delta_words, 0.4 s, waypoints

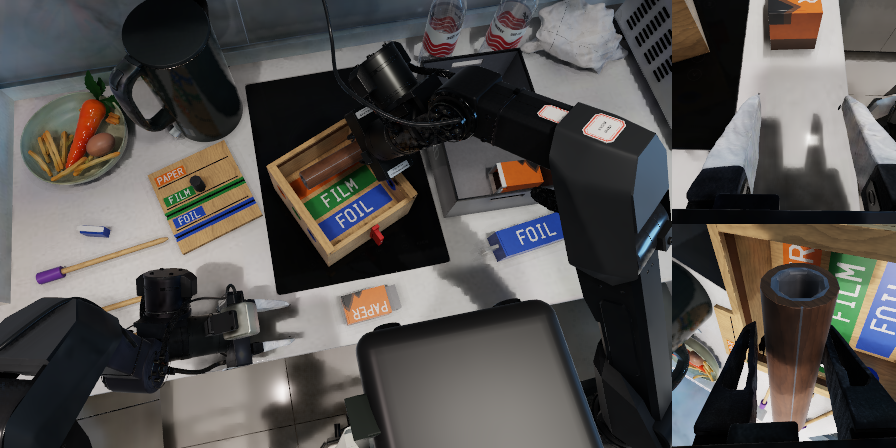R 35 597 303, -37 89 26, 48 42 -77, 30. L -82 684 50, 86 48 17, 21 -2 -98, 44. Camera 743, 0 96 29, 100 0 0

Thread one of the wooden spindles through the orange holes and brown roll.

R left 30 down 16 away 27 tipaway 3 ccw 3 tipleft 2 close 30 L left 40 up 3 away 3 tipnear 1 tipleft 5 close 1
